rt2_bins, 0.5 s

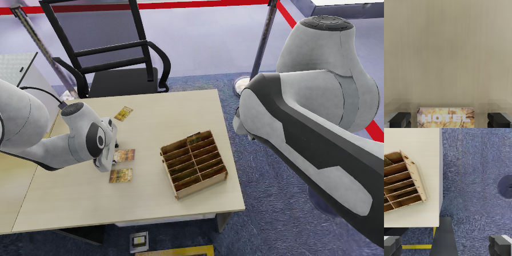R 332 -256 311, 0 -2 -100, 0 -100 2, 78. L 488 254 18, 0 -12 -99, 100 0 0, 68. Camera 57 -37 739, 59 -4 -81, -9 -100 -1

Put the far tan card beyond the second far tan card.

0 128 110 128 128 128 128 0 123 102 171 134 125 110 34
